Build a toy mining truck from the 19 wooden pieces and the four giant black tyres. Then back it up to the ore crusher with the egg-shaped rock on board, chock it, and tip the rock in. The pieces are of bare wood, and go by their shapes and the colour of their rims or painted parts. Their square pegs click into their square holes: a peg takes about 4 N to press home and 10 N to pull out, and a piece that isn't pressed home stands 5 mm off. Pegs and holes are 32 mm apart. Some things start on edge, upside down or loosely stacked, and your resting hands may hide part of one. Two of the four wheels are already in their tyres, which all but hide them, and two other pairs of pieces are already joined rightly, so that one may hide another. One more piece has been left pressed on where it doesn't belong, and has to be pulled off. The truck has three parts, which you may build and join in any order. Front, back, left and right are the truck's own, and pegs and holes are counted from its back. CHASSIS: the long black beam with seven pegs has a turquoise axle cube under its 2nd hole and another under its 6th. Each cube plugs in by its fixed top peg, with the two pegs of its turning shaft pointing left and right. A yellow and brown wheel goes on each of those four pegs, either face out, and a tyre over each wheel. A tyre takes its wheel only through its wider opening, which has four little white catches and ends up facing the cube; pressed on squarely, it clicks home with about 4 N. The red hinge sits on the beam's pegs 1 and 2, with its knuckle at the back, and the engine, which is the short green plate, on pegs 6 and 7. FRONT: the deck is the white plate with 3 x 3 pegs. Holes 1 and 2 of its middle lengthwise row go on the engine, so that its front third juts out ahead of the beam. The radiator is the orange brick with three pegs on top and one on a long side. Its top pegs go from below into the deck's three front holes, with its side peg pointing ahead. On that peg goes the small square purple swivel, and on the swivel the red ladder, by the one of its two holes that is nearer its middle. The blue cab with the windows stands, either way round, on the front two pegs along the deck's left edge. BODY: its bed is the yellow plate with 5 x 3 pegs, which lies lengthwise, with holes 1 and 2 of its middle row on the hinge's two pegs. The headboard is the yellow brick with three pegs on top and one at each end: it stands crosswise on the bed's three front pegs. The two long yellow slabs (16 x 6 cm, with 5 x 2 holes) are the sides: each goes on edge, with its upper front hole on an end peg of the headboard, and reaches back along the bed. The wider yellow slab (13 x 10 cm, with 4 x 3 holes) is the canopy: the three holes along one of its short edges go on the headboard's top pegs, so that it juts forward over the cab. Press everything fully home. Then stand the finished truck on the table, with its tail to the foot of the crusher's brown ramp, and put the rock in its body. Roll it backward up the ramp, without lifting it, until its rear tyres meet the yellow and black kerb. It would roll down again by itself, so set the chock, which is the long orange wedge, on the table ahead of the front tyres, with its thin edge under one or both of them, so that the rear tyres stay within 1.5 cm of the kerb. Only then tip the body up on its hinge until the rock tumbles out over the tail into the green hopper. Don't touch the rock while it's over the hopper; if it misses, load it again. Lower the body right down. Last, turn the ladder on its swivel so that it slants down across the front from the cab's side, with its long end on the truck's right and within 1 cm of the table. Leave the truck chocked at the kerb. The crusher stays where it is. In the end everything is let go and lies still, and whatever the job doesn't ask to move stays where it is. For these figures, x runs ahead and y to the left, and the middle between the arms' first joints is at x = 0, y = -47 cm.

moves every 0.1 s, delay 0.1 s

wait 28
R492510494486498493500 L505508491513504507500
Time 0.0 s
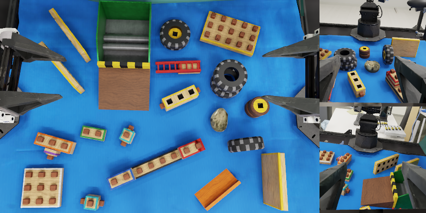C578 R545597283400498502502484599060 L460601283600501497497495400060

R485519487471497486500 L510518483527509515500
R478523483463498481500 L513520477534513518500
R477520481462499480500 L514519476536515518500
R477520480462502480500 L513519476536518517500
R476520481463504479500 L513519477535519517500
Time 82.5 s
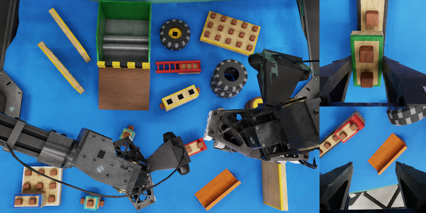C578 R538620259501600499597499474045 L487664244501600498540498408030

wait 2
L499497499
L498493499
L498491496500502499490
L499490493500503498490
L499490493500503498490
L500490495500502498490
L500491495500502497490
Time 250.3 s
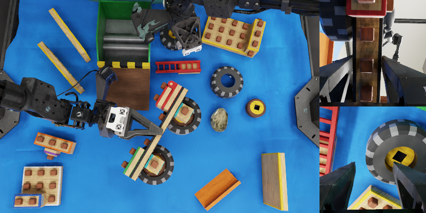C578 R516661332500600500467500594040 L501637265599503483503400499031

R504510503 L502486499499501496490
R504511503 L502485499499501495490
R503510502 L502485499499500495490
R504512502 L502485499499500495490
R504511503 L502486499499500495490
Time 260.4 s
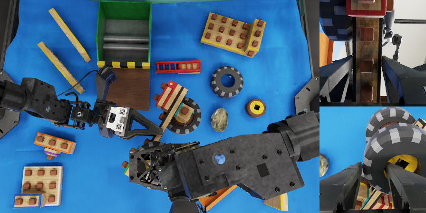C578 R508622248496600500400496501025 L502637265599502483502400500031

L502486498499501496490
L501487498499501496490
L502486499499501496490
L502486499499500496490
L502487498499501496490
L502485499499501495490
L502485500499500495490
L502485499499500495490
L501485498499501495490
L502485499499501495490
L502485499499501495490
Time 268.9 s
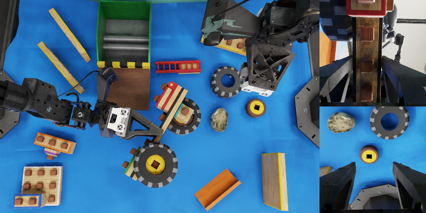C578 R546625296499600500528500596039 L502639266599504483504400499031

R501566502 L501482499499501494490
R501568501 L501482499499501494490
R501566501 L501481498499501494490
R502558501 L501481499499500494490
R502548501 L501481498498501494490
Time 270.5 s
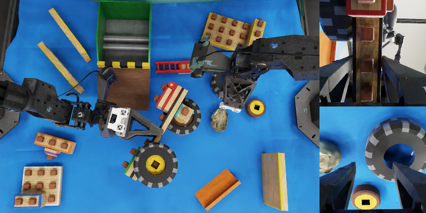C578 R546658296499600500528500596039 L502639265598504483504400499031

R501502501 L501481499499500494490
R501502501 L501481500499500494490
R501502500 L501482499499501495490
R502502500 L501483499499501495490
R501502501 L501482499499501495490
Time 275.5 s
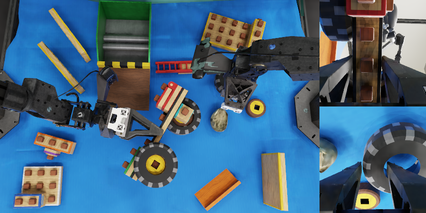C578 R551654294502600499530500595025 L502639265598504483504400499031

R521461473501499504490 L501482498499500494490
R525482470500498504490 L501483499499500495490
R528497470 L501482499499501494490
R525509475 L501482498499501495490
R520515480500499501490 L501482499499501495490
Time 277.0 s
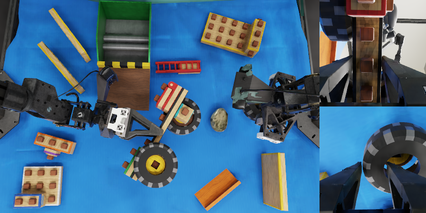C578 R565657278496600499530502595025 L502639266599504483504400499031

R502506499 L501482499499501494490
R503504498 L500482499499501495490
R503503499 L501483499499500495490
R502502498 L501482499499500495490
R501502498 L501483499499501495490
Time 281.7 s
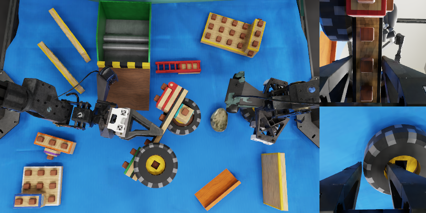C578 R566665278501600499531500595024 L502639265598504483504400499031

R502496499 L501481498499501494490
R502497499 L502481498499501494490
R501498500 L501482499499500494490
L501481498498500494490
L501482500499500495490
L501482498499501495490
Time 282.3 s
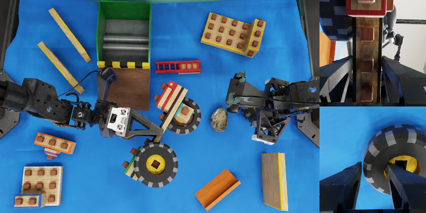C578 R567665278502600499531500595024 L502638266599503484503400500031

L501482498499501495490
L501482499499501494490
R499499498 L501482500499501494490
R499499498 L501480498499501494490
L501482499499500495490
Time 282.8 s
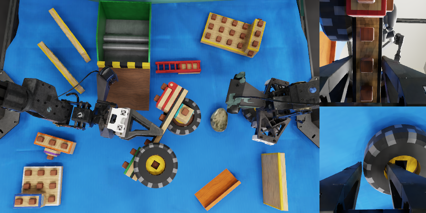C578 R567665278502600500530500595024 L502639265598503483503400499031

L501482499499500495490
L501483500499500495490
L501481499499501494490
L501482500499501494490
L501481499499501494490
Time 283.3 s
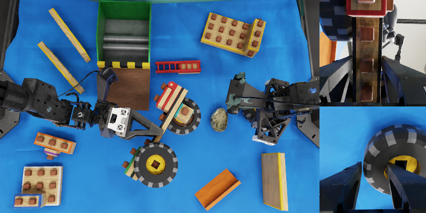C578 R567665278502600500530500595024 L502639265598504483504400499031

L501481500499500494490
L501482500498500495490
L501481499498500494490
L501482499499500495490
L501481498499501494490
L501481500499501494490
L500482500499500495490
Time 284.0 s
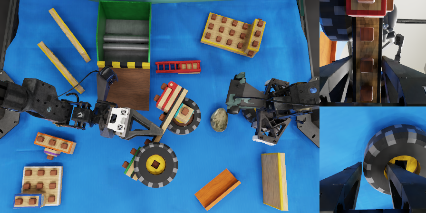C578 R567665278502600500530500595024 L502639265598504483503400499031

L501481500498500494490
L501482498499501495490
L501482500499500494490
L501481498499501494490
L501481499499500494490
L501482499499501495490
L501482499499501495490
R499486501 L501482499499501494490
R499472500 L501481499499500494490
R500456501 L501481499498500494490
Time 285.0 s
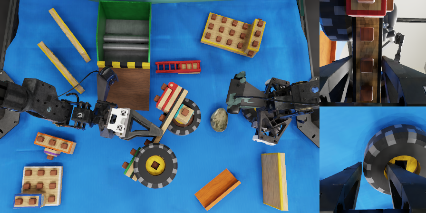C578 R567661277502600499530500595024 L502638265598503483503400499031

R501447501 L501483500499500495490
R495441500500497501490 L501482499499501495490
R489439499500495501490 L500483499499501495490
R478450498500481501490 L501483499499500495490
R469462496501467501490 L501482499499500495490
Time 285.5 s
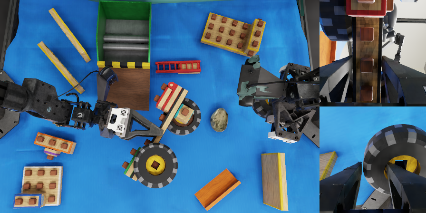C578 R563636277500600499519501598024 L502639265598504483504400499031

R460471494501460501490 L501482499499501495490
R455475493501458501490 L501482499499501494490
R452475493502458502490 L501481498499501494490
R451476493502459502490 L501481500498500494490
R451476492502459502490 L501482500499500495490
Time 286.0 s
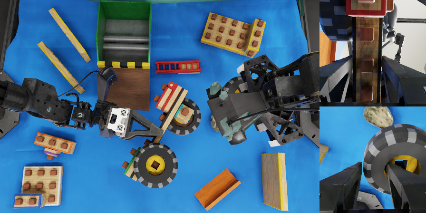C578 R543625274497600500454498589024 L502639265598504483504400499031

R451475493502459502490 L501482499499500495490
R454479493502460502490 L501482499499500494490
R457484492502462502490 L501480500498500494490
R473501495501477501490 L501481499499501494490
R486516497500491500490 L501481499499501494490
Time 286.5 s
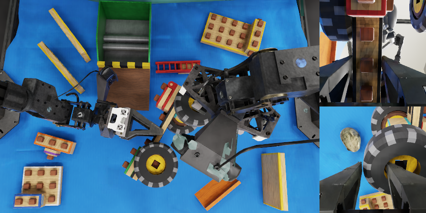C578 R524618272494600501412494548024 L502639265599504483504400499031

R495513499 L501481499499501494490
R501509499 L501482498499501495490
R503504500 L501481498499501494490
R503504500 L501481499499500494490
R503503500 L501481500498500494490
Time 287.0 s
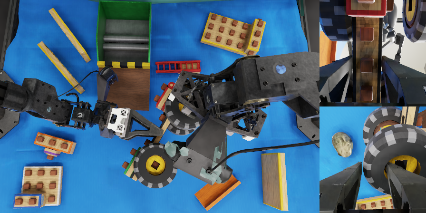C578 R522621272493600501412493546024 L502639265599504483504400499031

R503503499 L501481500499500494490
R503503499 L501482500499500495490
R503503500 L501482499499501495490
R504503499 L501481499499501494490
R503502500 L501482498499501495490
R504502500 L500482499499500495490
R503502499 L501482499499500495490
R502503500 L501481499499501494490
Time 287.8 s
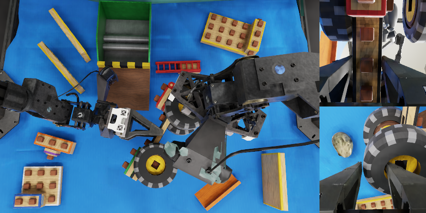C578 R522621272493600501412493546024 L502639265599504483504400499031

R504502499 L501480499499501494490
R503502501 L501480500499500494490
R503502500 L501481499499500494490
R504502500 L501481499499500494490
R504502500 L501481498499501494490
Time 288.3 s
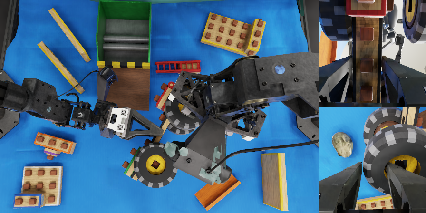C578 R522621272493600501412493546024 L502639266599504483504400499031

R503502499 L501480498499501494490
R503501500 L501481499499501494490
R503502499 L500481499499501494490
R504502500 L501481499499501494490
R503502500 L501482499499500494490
R504502500 L501480500498500494490
R503501499 L501482499498500494490
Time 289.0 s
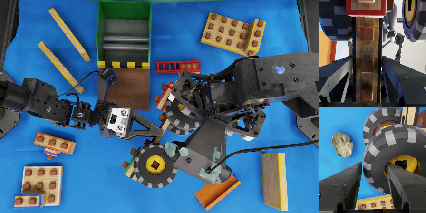C578 R522621272493600501412493546024 L502639265598504483504400499031

R503502500 L501482500499500494490
R503502500 L501481499499501494490
R503501499 L501481499499501494490
R503503501 L501482499499501495490
R504502500 L501482498499501495490
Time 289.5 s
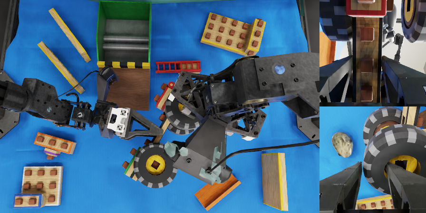C578 R522621272493600501412493546024 L502638265598503483503400499031

R503503499 L501481499499500494490
R503502500 L501481499498500494490
R503502500 L501481499499500494490
R503502499 L501482499499501495490
R504502500 L501482499499501495490
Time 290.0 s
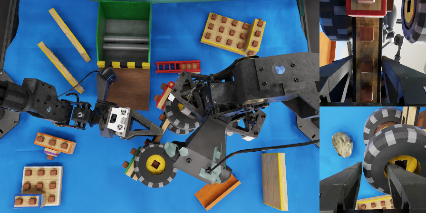C578 R522621272493600501412493546024 L502639265599504483503400499031

R503503500 L501481499499501494490
R503502500 L501481499499500494490
R504501499 L501482500498500495490
R504505499 L501482499499501495490
R505508499 L501482499499501494490
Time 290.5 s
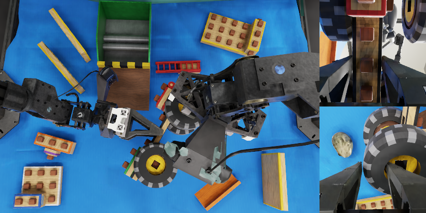C578 R522621272493600501412493546024 L502639265598504483504400499031

R506510498499500498490 L501482499499500495490
R505507498 L501481500498500494490
R505506498 L501482499499500495490
R504504498 L501482499499501494490
R504504498 L501481499499501494490
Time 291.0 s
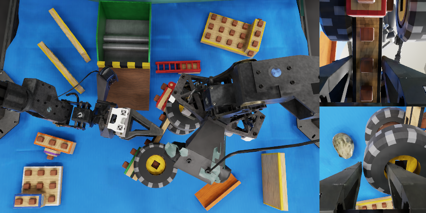C578 R523623272494600501412494546024 L502639265599504483504400499031

R504502498 L501481499499501494490
R503502499 L501481499499500494490
R504502498 L501482500499500495490
R504503499 L501482499499500494490
R503502499 L500483499499501495490
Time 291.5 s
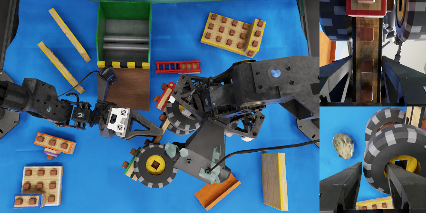C578 R523624272494600501411494546024 L502639265599504483504400499031

R504502498 L501481499499501494490
R504503499 L501482499499501495490
R503503498 L501482499498500495490
R504502498 L501481499499500494490
R504502499 L501481500499500494490
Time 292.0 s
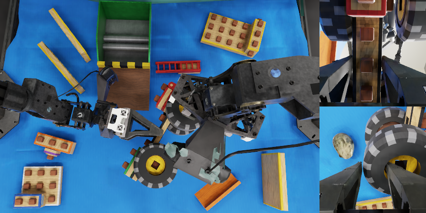C578 R523624272494600501411494546024 L502639265599504483504400499031

R503503499 L501481499499501494490
R504503498 L501481499499501494490
R503502499 L501482500499500495490
R504502498 L501482499499500495490
R503502500 L501482499499501494490
R503503498 L501481499499501494490
R504503499 L501481499499501494490
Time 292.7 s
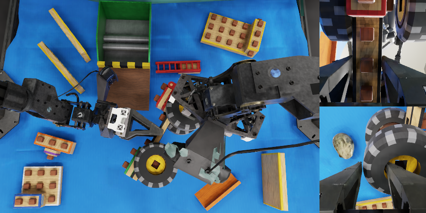C578 R523624272494600501411494546024 L502639265598504483504400499031

R504502498 L501482500499500495490
R504503499 L501482499499500495490
R504502499 L501482499499500494490
R504502498 L501481499499501494490
R504503499 L501481499499501494490
R504502499 L501482499499501495490
R504502498 L501483499499500495490
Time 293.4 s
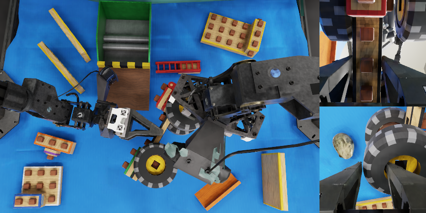C578 R523624272494600501411494546024 L502639265598504483504400499031

R503503499 L501482500499500495490
R504502499 L501481500499500494490
R504502498 L501481499499501494490
R504503500 L501482498499501494490
R504502499 L501481499499501494490
R504502499 L501482499499500495490
R503502498 L501482499499500494490
R503502499 L501482499499500495490
R503502499 L501481499499501494490
R503501499 L501481499499501494490
R504502499 L501481499499501494490
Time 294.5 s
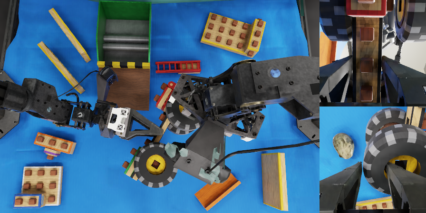C578 R523624272494600501411494546024 L502639265598504483504400499031

R504502498 L501482500499500495490
R504502499 L500483500499500495490
R503501499 L501482498499501494490
R502500498 L501481499499501494490
L500483499499501495490
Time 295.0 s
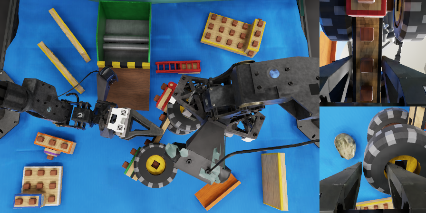C578 R524624271495600500411495546024 L502639265598504483504400499031

L501481499499500494490
L501482500499500495490
L501481499499501494490
R500498501 L501482500499500494490
R499499501 L501482498499501495490
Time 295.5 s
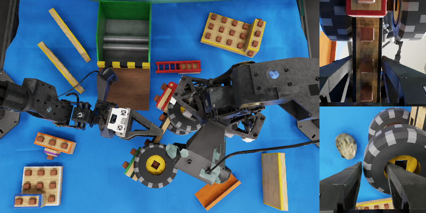C578 R524625271495600500411496546024 L502639265598504483504400499031

R497499499500499502490 L501481499499501494490
R497499500 L502480499499500494490
R498500499 L501481500499500494490
L500482499499501495490
L501482499499501494490
L501482498499501495490
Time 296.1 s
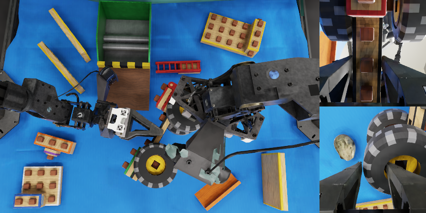C578 R523625271494600500411495546024 L502639265598504483504400499031

L501482500499500495490
L501483500499500495490
L501481499498500494490
L501482498498501494490
L501481499499501494490
L501482500499500495490
L501482500499500495490
L501481499499500494490
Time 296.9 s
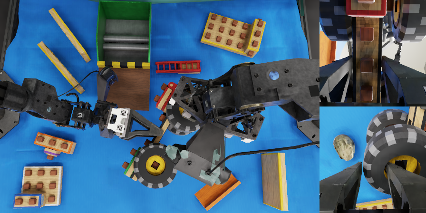C578 R523625271494600500411494546024 L502639265598504483504400499031

L501481499498501494490
L501481499499501494490
L501481500499500494490
L501482499499500495490
L501480499499500494490
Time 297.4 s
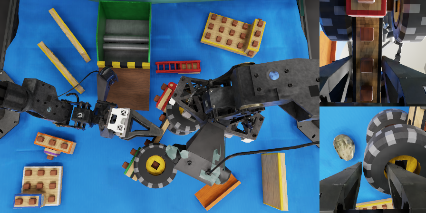C578 R523625271494600500411494546024 L502639265598504483504400499031

L501481498499501494490
L501481499499501494490
L501481499499501494490
L501481499499501494490
L501481499498500494490
L501481500499500494490
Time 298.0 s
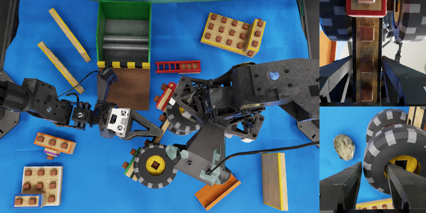C578 R523625271494600500411494546024 L502639265598504483504400499031

L501482500499500494490
L501481499499501494490
L501482499499501495490
R500501500 L500483499499500495490
R499502501501501499490 L501482501499500495490
R499502501 L500483500499500495490
R499503501 L501482499499501494490
R498505500 L501480500499500494490
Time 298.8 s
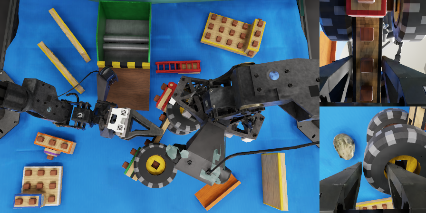C578 R523625271494600501411495546024 L502639265598504483504400499031

R497508499500501498490 L500482499499501495490
R498511500501500497490 L501482500499500494490
R498512500501501497490 L501481499499500494490
R498509499 L501482499499500494490
R499507499 L501482499499501495490
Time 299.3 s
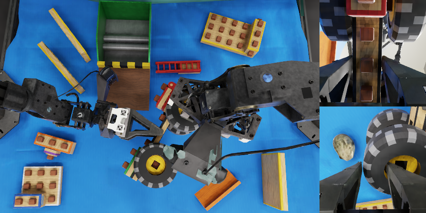C578 R523627271496600501411496546024 L502639265599504483504400499031

R499505500 L501481499499501494490
R499504499 L501481499499500494490
R500513500 L500483500499500495490
R501522502 L501482499499501495490
R501519501 L501481499499501494490
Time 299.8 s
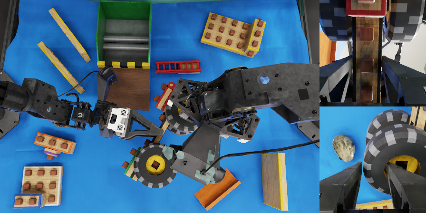C578 R523629271495600501411495546024 L502639265598505483505400499031

R502513502 L501480498499501493490
R501509501 L501479499499500493490
R501508501 L501478500499500493490
R500500502500501497490 L502478500499500493490
R499491501 L501478499499501493490
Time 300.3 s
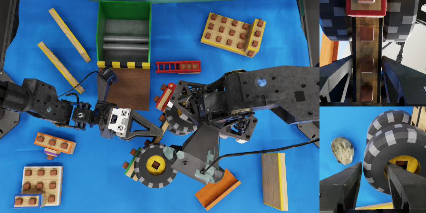C578 R523630271496600501411496546024 L502639265598505483505400500031

R499492500 L501478500499501493490
R498496501 L500481500499500494490
R497498502 L500483500499500494490
R498498501 L501482500499500494490
R498500501 L500484500499500495490
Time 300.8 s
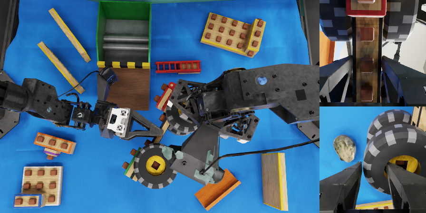C578 R523628271497600501411497546024 L502638265598503483503400500031

R499500502 L500484500499500495490
R498500501 L501483500499500495490
R498500501 L500484499499501495490
L500485500499500496490
R498501501 L501482499499500495490
R499501501 L500484500499500495490
R498500502 L500483499499501495490
R498500501 L501484500499500495490
R498500501 L501483500499500495490
R498499502 L500484500499500495490
R498500501500501499516 L500484499499501495490
R498499501500501500516 L500484500499500495490
R498500501500500500511 L501483500499500495490
R497501501 L500483500499500495490
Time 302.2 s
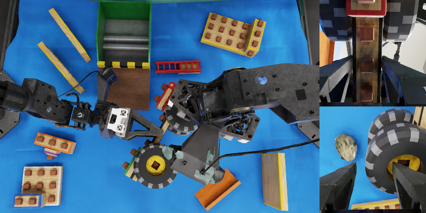C578 R523628271498600501411497546039 L502638265599503483503400500031

R496499502 L501484499499501495490
R497499502 L500483499499501495490
R497500500 L501483500499500495490
R498484502 L500484500499500495490
R497467504 L501483500499500495490
R496468522500515500500 L501483498499501495490
R494476539499528501500 L500483499499501495490
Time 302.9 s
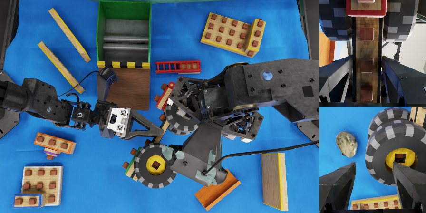C578 R523621272498600501413498549039 L502638265599503483503400500031

R493488557499538500505 L493487498499502509490
R492494563499541501505 L486491496499503523490
R492500564499542500505 L479491496501501531490
R492502562499542499500 L476492495503500533490
R492507558499542499505 L478492495504499534490
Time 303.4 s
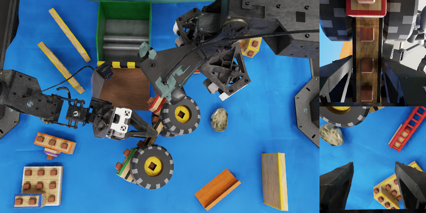C578 R521619301499600501464499593046 L494643264586548483548413498031

R492512552499541500500 L481488492506498532490
R494531540499527500500 L483487493510496531490
R494546530500514500500 L484487495513495531490
R497560515500505499500 L486486496515494529490
R499567507 L488488496516493529490
